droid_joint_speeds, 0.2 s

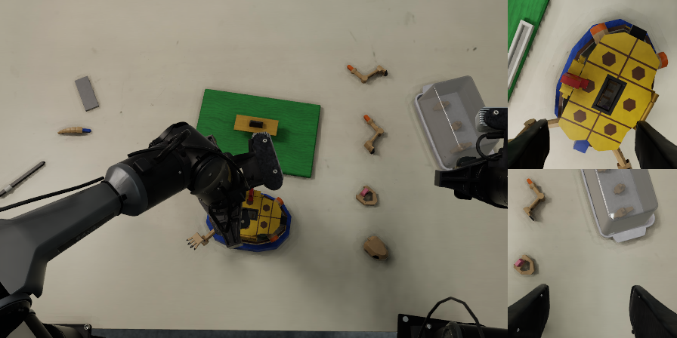R joints -6 59 -43 2 55 -4, 228 -311 197, 40 -2 -92, -6 -100 -1, 59. L joints -47 97 -64 -7 52 33, 216 36 111, 4 -17 -99, -97 -26 0, 61. Camera 7 -7 865, 33 1 -94, 0 -100 -1

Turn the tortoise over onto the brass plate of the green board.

[0.00, 0.00, 0.00, 0.00, 0.00, 0.00, 0.40, 0.20, 0.03, 0.11, -0.41, -0.10, 1.32, 0.12]
